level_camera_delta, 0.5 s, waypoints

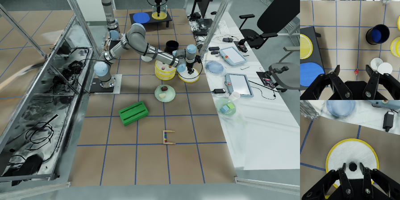R 409 953 880, 24 97 7, 27 0 -96, 54. L 81 667 1440, 2 100 2, 5 2 -100, 88. Camera 998, -1 87 49, 100 1 0

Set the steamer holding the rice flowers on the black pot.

R464438493502514506479
